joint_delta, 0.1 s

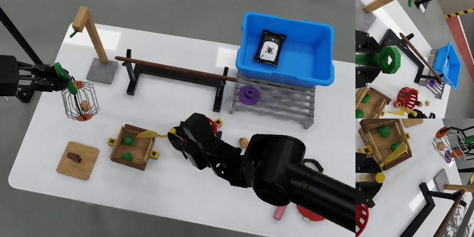R joints -47 -37 79 -112 -64 34 -19, 412 83 137, 43 64 -63, 83 -56 -1, 16. L joints -4 67 -8 -81 39 4 -65, 474 390 246, 42 -75 -51, -87 -49 0, 20. Camera 142 22 896, 39 7 -92, 18 -98 0

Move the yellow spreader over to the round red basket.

R461463511537545478627484 L500500500500500500500487
